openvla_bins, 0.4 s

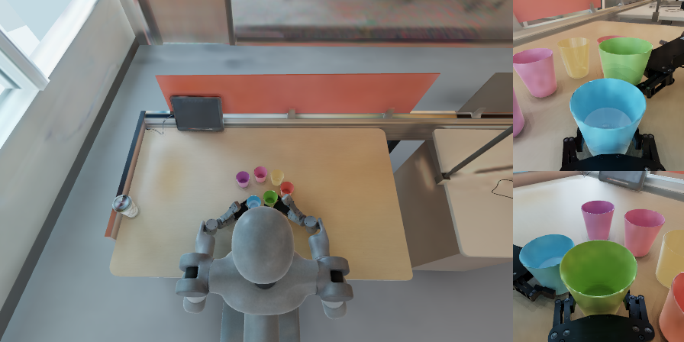R 76 165 1410, -74 -38 55, 63 -69 37, 61. L -16 193 1424, 82 -36 45, 54 73 -41, 61. Camera 1366, 0 -48 -88

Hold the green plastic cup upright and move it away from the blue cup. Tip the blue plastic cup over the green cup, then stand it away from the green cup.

128 128 128 128 128 128 72 128 122 120 127 128 128 69
